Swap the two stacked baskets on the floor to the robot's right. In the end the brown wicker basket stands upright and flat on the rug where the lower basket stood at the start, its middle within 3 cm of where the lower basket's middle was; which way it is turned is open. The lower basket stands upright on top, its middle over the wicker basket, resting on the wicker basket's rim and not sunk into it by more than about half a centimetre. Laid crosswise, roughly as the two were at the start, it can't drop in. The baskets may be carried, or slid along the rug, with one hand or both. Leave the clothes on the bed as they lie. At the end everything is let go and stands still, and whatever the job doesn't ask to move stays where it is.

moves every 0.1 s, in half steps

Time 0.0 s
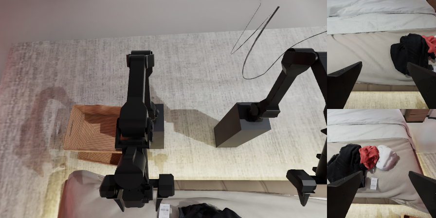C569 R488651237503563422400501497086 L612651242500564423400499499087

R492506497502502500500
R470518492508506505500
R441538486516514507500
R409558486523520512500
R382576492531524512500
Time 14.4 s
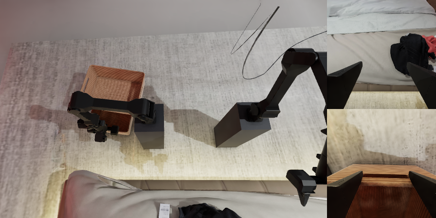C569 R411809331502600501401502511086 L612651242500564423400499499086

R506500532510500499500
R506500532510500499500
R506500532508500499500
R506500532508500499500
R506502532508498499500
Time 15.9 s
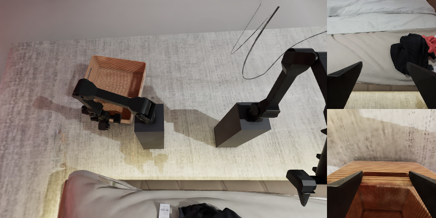C569 R413809352503599510401502510086 L612651242500564423400499499086

R504500528
R502500532
R502500532
R502500532
R502500532
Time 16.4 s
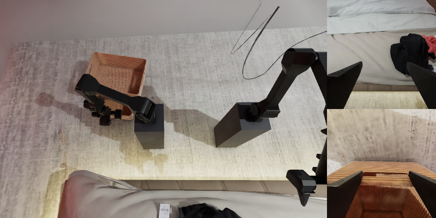C569 R414809359503599509400502509086 L612651242500564423400499499086

R502500530
R504502524
R502500524
R502500528
R504502532
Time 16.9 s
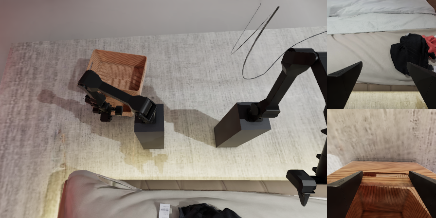C569 R414810365503600509400503509086 L612651242500564423400499499086

R502500532
R502500530500498500500
R502500528
R502500530
R502500526
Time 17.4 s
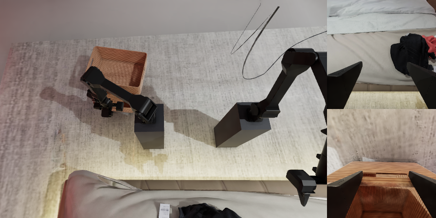C569 R415810372503600509400502508086 L612651242500564423400499499086

R502500526
R502500528
R502500530
R502500530
R502500532
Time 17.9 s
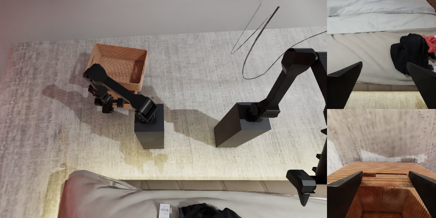C569 R415810379503600509400502508086 L612651242500564423400499499086

R504502532
R504500530
R500500524
R502486506
R499472492
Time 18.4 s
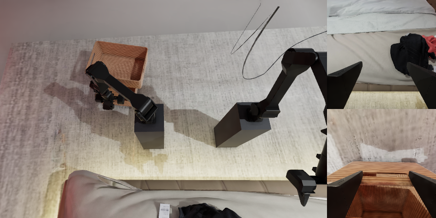C569 R416808384503600509400502508086 L612651242500564423400499499086

R500438494
R500410502500504500500
R501396520500512500500
R504400528500518500500
R506400534500522500500
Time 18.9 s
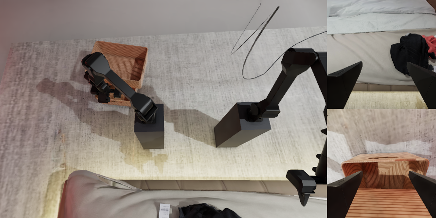C569 R415786388504600509401502516086 L612651242500564423400499499086

R504402532500522498500
R504402534500522498500
R503400536500520500500
R502440522500512500500
R499482508
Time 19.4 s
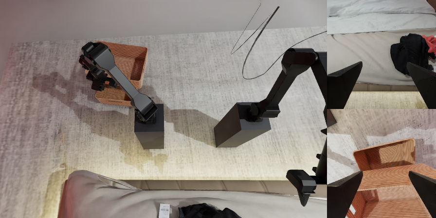C569 R415766396505599509405502531086 L612651242500564423400499499086

hold
hold
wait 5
R500500502500502500500
R500498506500510500500
R499500512498522500500
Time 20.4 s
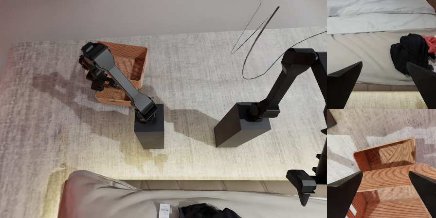C569 R415766396506599508406503535086 L612651242500564423400499499086

R499502516498532500500
R499500520500540500500
R498502522500548500500
R498500528500554500500
R500500530498558498500
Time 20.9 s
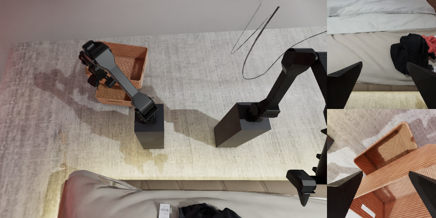C569 R414767402509599506427503568086 L612651242500564423400499499086

R502502530498562498500
R504502528500564498500
R506500526500564496500
R504498528500562496500
R504498526502560496500
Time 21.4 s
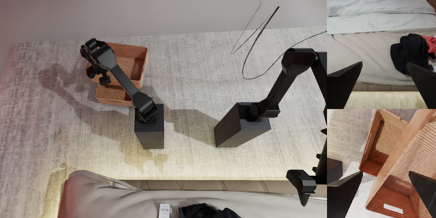C569 R415767409514599501469504595086 L612651242500564423400499499086

R506500523502556496500
R505498520502550496500
R507500517500544496500
R505498514502536496500
R505498510502528496500
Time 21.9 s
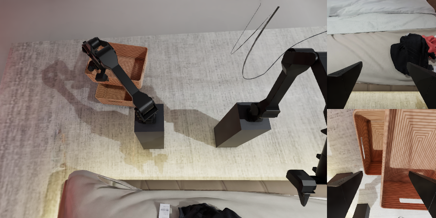C569 R417767414518598496513502599086 L612651242500564423400499499086

R504498506500516498500
R502500502500506500500
hold
hold
hold
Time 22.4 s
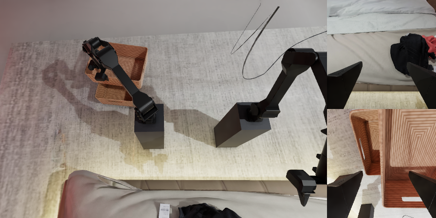C569 R418767414518598495517501598086 L612651242500564423400499499086

hold
R500504500
R498516500504498502500
R496532502510498507500
R496544500513498511500
R498546500517496513500
R500544496517496513500
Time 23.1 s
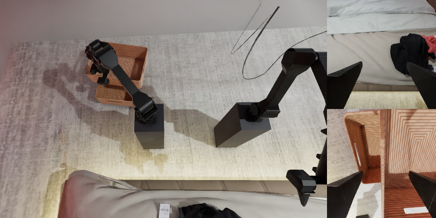C569 R417775414512599504516494599086 L612651242500564423400499499086

R502540494517496511500
R505532492515496511500
R504524494513498509500
R502514494508498505500
R500504498
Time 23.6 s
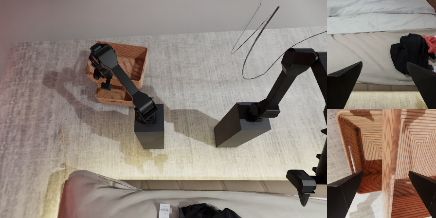C569 R418782413503599516514484598086 L612651242500564423400499499086

hold
hold
hold
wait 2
R500500500500500500460
R498500500500500500460
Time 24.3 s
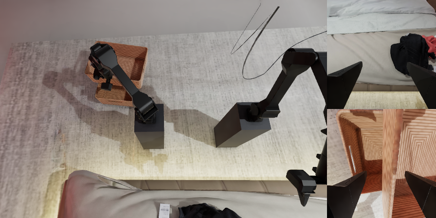C569 R418782412503599516514484598071 L612651242500564423400499499086

R500500500500500500460
R500500502500500500460
R500500502500500500473
R500500500500500500487
hold
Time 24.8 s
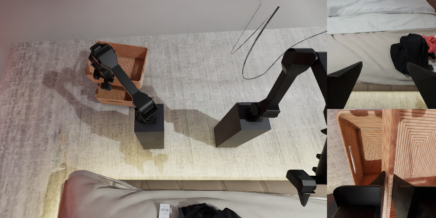C569 R418782413503599516514484598003 L612651242500564423400499499086

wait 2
R500490500
R500480502
R500462500
R496446504
R496462504
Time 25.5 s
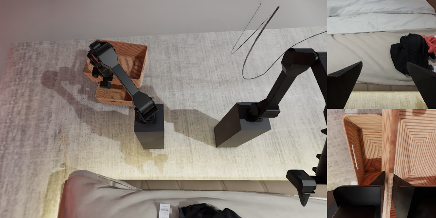C569 R418776412503599515514484598003 L612651242500564423400499499086

R498486504
hold
R496498502
R496498502
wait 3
R494498496
R480500477500498500498
R464502447498494500498
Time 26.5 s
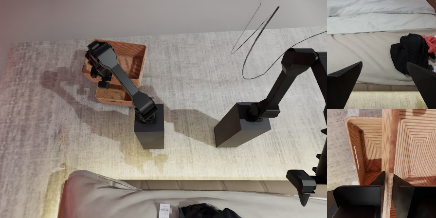C569 R416774409503599516513484598003 L612651242500564423400499499086

R445504422498492502498
R439504398498492502498
R435502373498490502498
R438504351498488500498
R445504336498486500498
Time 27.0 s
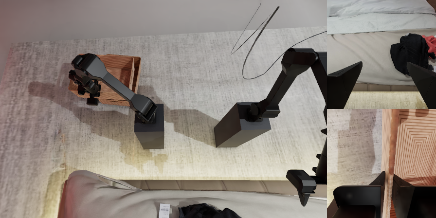C569 R401775380501599514504485599003 L612651242500564423400499499086

R460504325498484500498
R476504320498484500498
R497504317498484500498
R515502319498484500498
R534502330500484498498
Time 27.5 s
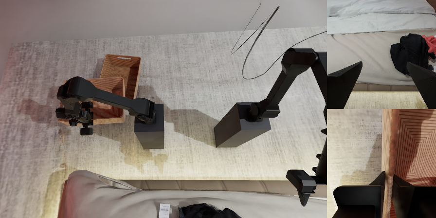C569 R398775336499599514489486598003 L612651242500564423400499499086

R545500343500484498498
R558500360500486498498
R564502380500488500498
R563500400500488500498
R564500420502490498498
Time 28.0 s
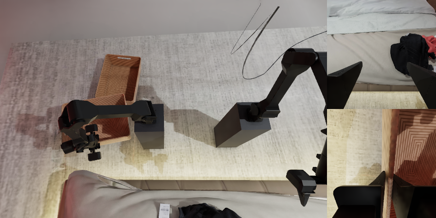C569 R410774307497599514479486597003 L612651242500564423400499499086

R552498439502492500498
R539500459502494500498
R526502478
R513500493
R506500502
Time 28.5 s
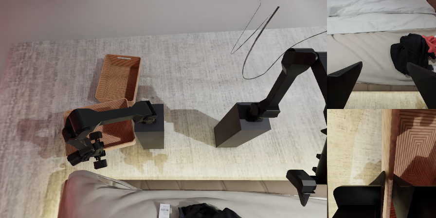C569 R419774297496599515474484595003 L612651242500564423400499499086

hold
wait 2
R500508500
R494532498
R488564493
R487590491
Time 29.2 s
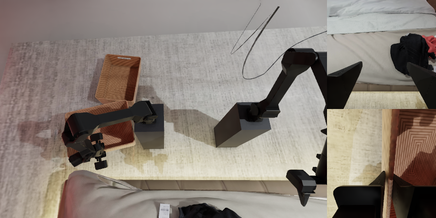C569 R417783297497599516474484595003 L612651242500564423400499499086

R492610495
R500620498
R510620503
R516608507
R517588509
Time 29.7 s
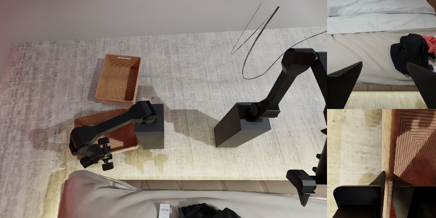C569 R419808298497599516474484595003 L612651242500564423400499499086

R512554507
R504522502
R500504500
hold
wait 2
R500502500500500500537
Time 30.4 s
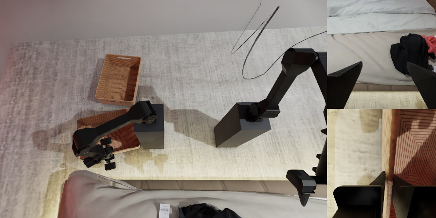C569 R420815298497599516474484595003 L612651242500564423400499499086

R500502500498500500537
R502502500500500500529
R502500500500500500508
hold
hold
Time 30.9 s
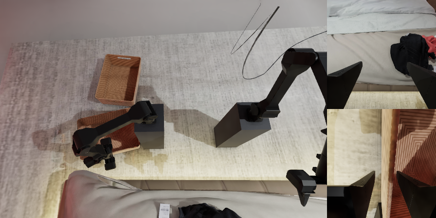C569 R420815299496599516474484595039 L612651242500564423400499499086

hold
hold
R500486496
R500474496
R498448496
R502432498
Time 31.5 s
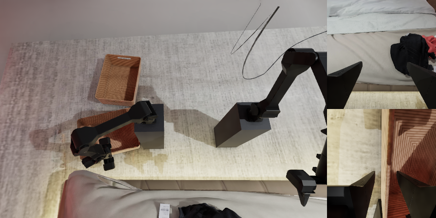C569 R420808298496599516474484595039 L612651242500564423400499499086

R495422512
R492424526
R493456520
R498486506
hold
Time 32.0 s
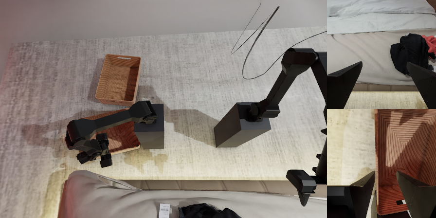C569 R419796301496599516474484595039 L612651242500564423400499499086

hold
R498500506
R491500519500502498500
R481500543498504496500
R471502564498508496500
R470504586498510494500
R471502602496512494500
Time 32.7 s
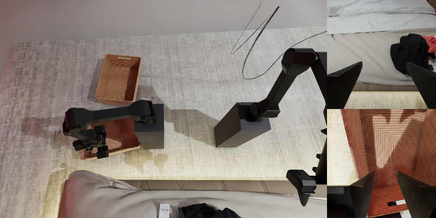C569 R414797315501599514480486597039 L612651242500564423400499499086

R476504621496512494500
R485504631496514494500
R496504640494516494500
R512502647492516495500
R524502648492514497500
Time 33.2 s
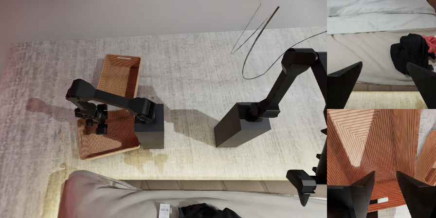C569 R413797349507599508493492599039 L612651242500564423400499499086

R538504643492514497500
R549502634492514497500
R560502622492514497500
R563502607494512500500
R558502588496510502500
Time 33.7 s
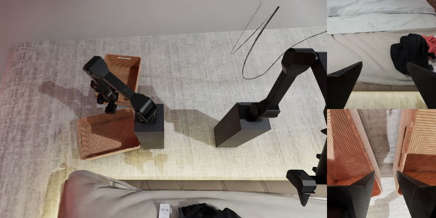C569 R424798376509600501504499600039 L612651242500564423400499499086

R553502570496510502500
R541502549496506502500
R524500528
R509500509
hold
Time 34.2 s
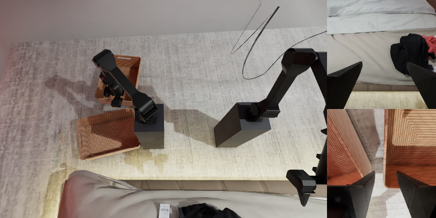C569 R433798387508600498508501600039 L612651242500564423400499499086

hold
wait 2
R500506502502502500500
R498522504506502504500
R496538504509500509500
R496552504513500513500
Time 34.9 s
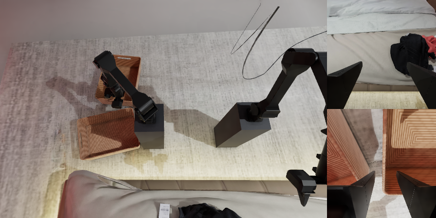C569 R432804387504600503509497600039 L612651242500564423400499499086

R498554502515500515500
R496554500517500515500
R498546500515498513500
R500534498511498511500
R502520500507500509500
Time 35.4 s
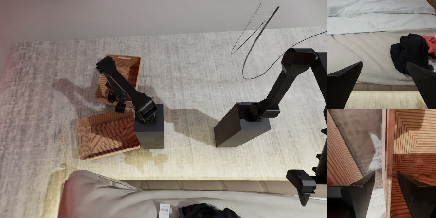C569 R432814387492599514510487599039 L612651242500564423400499499086

R500508500
hold
hold
hold
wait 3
R500500500500500500461
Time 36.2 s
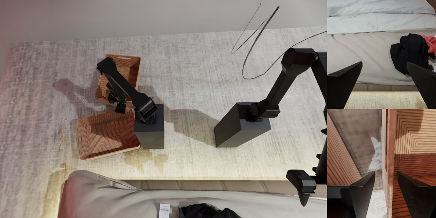C569 R432815387491598515510486598031 L612651242500564423400499499086

R500500500500500500461
R502502498500500498477
hold
hold
hold
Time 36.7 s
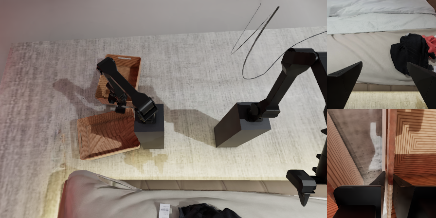C569 R432815387491598515510486598002 L612651242500564423400499499086

R500472502
R500446500
R500412500
R498392504
R496382506
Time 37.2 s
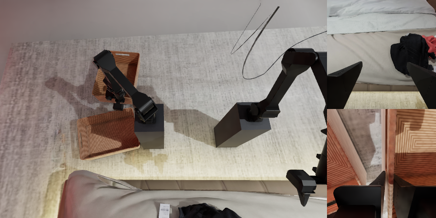C569 R432797386492599514509487599002 L612651242500564423400499499086

R498384502
R500384502
R498384504
R498430504
R498476502
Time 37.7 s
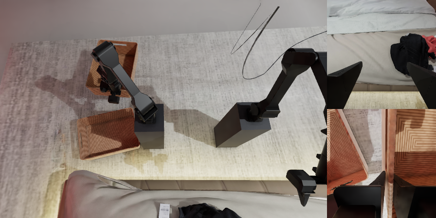C569 R431774387492599514510486599002 L612651242500564423400499499086

hold
hold
R498498504
R498498504
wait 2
R496498498
R487500485500498502498
R478502466498496500498
R469504450498494500498
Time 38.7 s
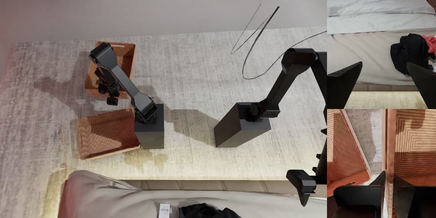C569 R429774384491599514508486599002 L612651242500564423400499499086

R463506433498492500498
R462506419498490500498
R463508403498488498498
R467508391498488498498
R472508384498486498498
